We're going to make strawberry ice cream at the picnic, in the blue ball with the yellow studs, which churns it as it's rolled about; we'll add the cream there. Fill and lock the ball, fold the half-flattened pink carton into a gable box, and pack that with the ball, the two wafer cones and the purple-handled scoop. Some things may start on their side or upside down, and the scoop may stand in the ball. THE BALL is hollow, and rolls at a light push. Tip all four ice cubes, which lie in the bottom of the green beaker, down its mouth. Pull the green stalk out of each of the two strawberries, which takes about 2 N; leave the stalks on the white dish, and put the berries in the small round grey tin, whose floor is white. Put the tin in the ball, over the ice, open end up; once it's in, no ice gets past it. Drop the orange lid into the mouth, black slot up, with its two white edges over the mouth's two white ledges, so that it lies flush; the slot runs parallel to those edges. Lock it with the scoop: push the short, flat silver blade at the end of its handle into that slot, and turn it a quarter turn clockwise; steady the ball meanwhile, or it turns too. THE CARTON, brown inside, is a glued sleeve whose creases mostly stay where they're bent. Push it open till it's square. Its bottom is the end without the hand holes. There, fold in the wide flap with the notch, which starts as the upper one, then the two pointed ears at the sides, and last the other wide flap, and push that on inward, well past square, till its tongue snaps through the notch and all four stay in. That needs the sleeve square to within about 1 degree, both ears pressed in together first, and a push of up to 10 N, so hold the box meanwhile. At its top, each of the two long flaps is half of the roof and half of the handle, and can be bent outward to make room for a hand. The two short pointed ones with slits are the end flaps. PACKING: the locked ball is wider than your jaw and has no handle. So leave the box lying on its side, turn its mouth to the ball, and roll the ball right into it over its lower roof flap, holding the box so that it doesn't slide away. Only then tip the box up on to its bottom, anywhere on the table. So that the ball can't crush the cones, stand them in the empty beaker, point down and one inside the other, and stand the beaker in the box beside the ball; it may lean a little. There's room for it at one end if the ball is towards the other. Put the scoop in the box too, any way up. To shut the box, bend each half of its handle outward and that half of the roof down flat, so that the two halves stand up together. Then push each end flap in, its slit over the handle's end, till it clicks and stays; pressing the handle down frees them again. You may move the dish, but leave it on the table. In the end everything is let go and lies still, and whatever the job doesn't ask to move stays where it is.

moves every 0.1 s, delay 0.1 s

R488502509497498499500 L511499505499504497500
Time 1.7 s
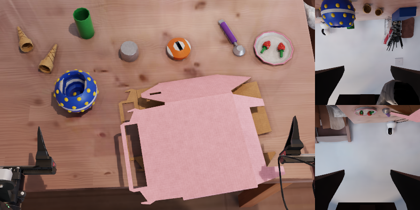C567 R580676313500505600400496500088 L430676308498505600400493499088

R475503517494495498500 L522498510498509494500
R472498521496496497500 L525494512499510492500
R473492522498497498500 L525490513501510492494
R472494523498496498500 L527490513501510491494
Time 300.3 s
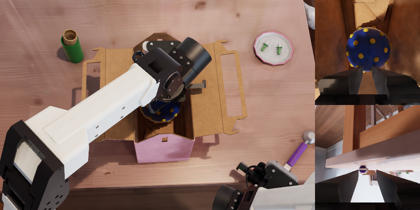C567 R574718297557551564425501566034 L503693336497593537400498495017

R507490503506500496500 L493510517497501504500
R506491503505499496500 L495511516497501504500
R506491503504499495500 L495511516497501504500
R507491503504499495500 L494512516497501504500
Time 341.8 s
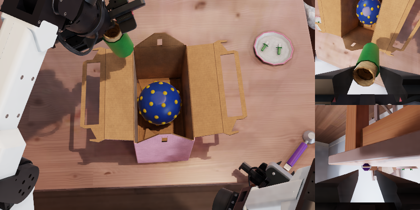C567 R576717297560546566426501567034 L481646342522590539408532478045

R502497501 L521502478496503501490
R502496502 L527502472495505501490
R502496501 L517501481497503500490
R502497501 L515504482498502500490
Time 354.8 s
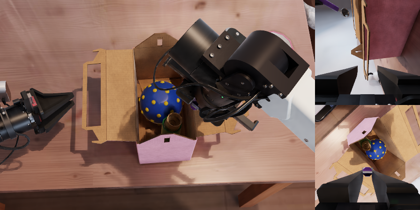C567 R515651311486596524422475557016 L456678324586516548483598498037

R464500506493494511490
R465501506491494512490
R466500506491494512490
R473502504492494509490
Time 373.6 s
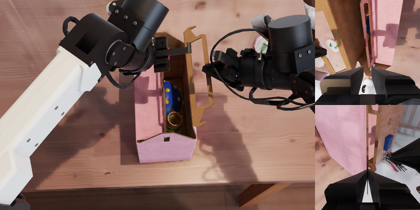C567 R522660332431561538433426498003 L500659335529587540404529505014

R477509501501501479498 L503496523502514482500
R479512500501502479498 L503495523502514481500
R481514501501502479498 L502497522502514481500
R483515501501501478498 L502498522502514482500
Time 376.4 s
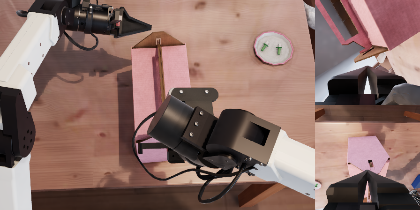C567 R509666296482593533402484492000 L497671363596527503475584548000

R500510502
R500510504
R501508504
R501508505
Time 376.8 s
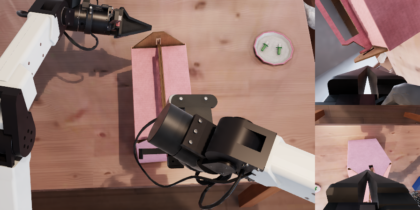C567 R509669295482593532402484493000 L497671363596526503476584548000

R501508505
R501508504
R501504503
R501501503
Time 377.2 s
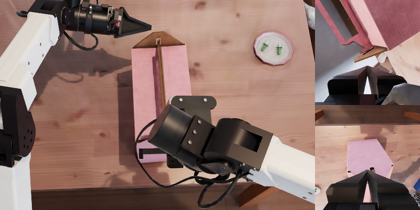C567 R509672295482593532402483493000 L497671363596526503476584548000

R502501503
R502501503
R502501503
R502501502
R502501502
R501500502
R501500502
R501500502
R501500502
R501500502
R501500502
R501500502
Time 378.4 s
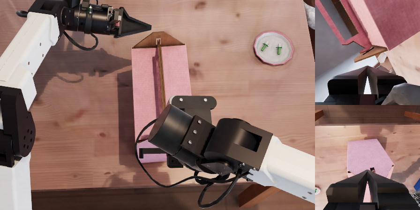C567 R509672296482593533402483494000 L497671363596526503476584548000

hold
hold
hold
hold
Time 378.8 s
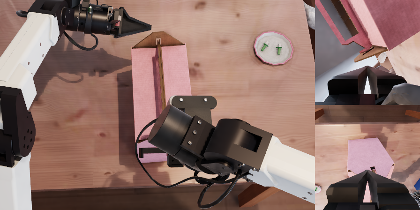C567 R509672296483593534402484494000 L497671363596526503476584548000

R500500506 L499500495
R499500512 L498500490
R499500515 L498498487
R498500515 L498495487
R497501514 L500497487
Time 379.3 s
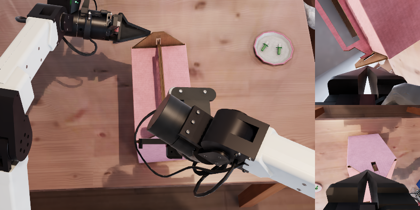C567 R509672301484592535401484496000 L496672359596526502476585548000

R497502514 L501499486
R497504514 L502500486
R497506514 L503501486
R497504509 L502500491
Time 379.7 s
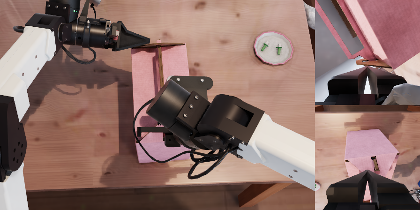C567 R508673306484593534401485495000 L496673354597526503476584548000

R497501503 L502499496
R498499495 L501498505
R499497490 L501496510
R500496488 L500498512
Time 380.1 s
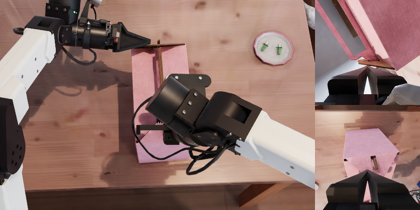C567 R507673306483593534401484494000 L496672355597525503476584549000

R502497492 L499501506
R503498493 L499500505
R503498493 L499499506
R502498492 L499499507
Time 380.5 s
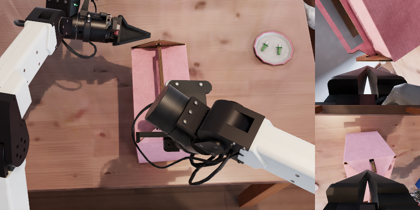C567 R507672303483592534402484494000 L496671358597526503476584549000

R502498492 L499499506
R502498491 L499499506
R503498492 L499499506
R503499495 L499500503
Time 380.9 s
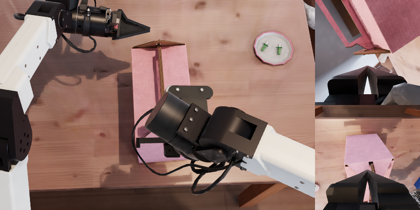C567 R508671300483592534402484494000 L496670361597526503476584549000

R502500498
R502500499
R502500499
R502500499
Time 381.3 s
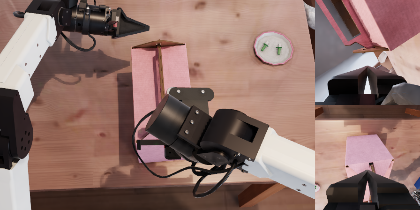C567 R508671299483592534402484494000 L496670362596526503476584549000

hold
hold
hold
hold
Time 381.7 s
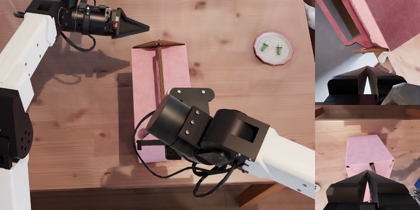C567 R508671299483593534401484494000 L496670362596526503476584548000

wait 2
R515500504503500499500 L491500493502496504500
R529500508505501498500 L482500487503492508500
R533498511507501498500 L477498488505490510500
R533498513508500498500 L475497490506490511500
R534498513508500498500 L475500488505490512500
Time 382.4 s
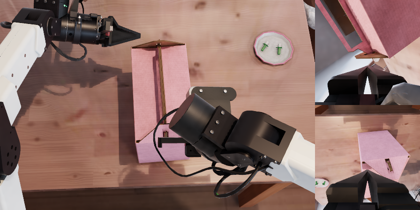C567 R517671301486591538401486496000 L491670357594533509467582547000

R533498513507500497500 L475500488504490512500
R532498512507500497500 L475500487504490512500
R534499512507499497500 L474501487504489512500
R533498512507499498500 L475501487504490511500
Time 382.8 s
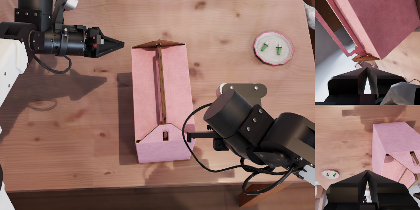C567 R532671306489588547401490496000 L481670350586546523449573546000

R533497512508499498500 L475500488505490511500
R533497513508499497500 L474500487505489512500
R532497512508500497500 L474499488505490512500
R532497513507500497500 L474499488505490512500
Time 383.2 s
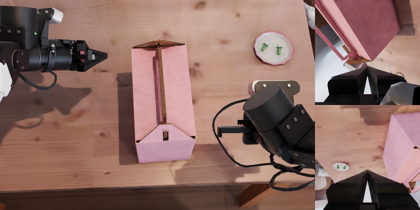C567 R546671310493584554400493497000 L473670344576556534435563542000

R533497513508499498500 L473501487504489512500
R531497512507498498500 L474500487503489511500
R530497511507498498500 L473499487504489511500
R531497512508498498500 L472500485504489512500
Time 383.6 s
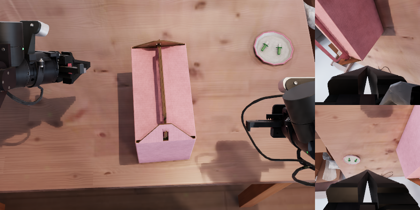C567 R560671315498579561400497499000 L464670339563563545422552536000

R529496512508497498500 L473500486504490512500
R528495513508497498500 L473500486503490512500
R530495514508497498500 L472500485503489512500
R529495513508497498500 L473499486504489511500
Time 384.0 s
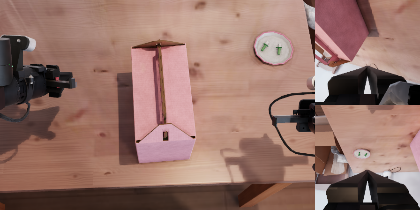C567 R573670318501574567400501501000 L456670333548569554412539528000

R514495509506496499500 L470499484505488513500
R501496506504496501500 L465499481505487515500
R496496504502497501500 L473499486503490511500
R496496503502498501500 L475499487503490510500
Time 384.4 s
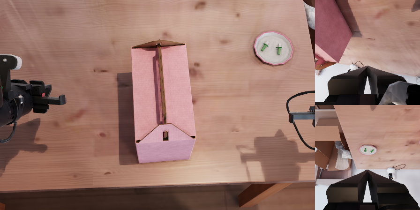C567 R580670321502571570400503500000 L446670326530572562405524518000

R496496503 L475499486503490510500
R497497503 L474498486504489511500
R497497503 L482499492503493508500
R497496503 L485499493502494506500
